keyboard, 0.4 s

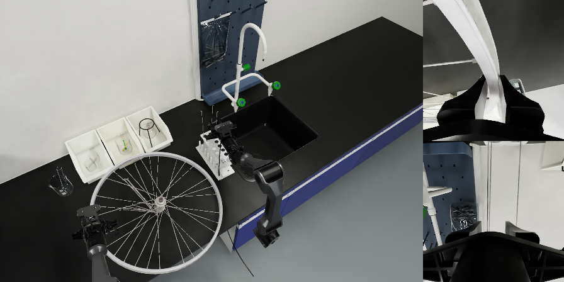R 16 1010 905, -44 -4 90, -90 0 -44, 41. L -477 1102 418, -40 79 46, -88 -19 -44, 14. Camera 1235, 0 79 62, 100 0 0

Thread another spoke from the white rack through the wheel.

L> x5
